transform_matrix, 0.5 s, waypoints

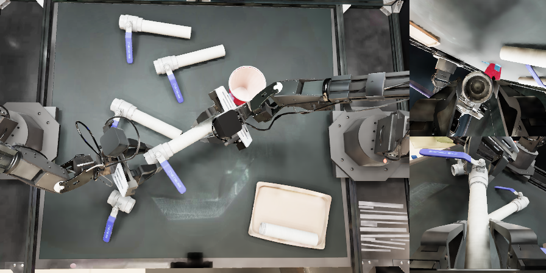R 11 -7 108, -29 77 -57, 83 50 25, 32. L -51 99 106, 28 -83 -48, 80 48 -36, 42. Camera -116 6 863, 15 -3 -99, 0 -100 4
right matrix: -0.474 0.831 -0.290 0.011 0.400 0.497 0.770 -0.007 0.785 0.249 -0.568 0.108; gripper: 0.032
left matrix: -0.534 0.799 0.278 -0.051 0.286 0.479 -0.830 0.099 -0.796 -0.364 -0.484 0.106; gripper: 0.042

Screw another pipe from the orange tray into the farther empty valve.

right matrix: -0.217 0.928 -0.302 -0.008 0.544 0.372 0.752 -0.016 0.811 -0.001 -0.585 0.102; gripper: 0.000
left matrix: -0.284 0.924 0.254 -0.054 0.434 0.360 -0.826 0.101 -0.855 -0.125 -0.504 0.099; gripper: 0.000
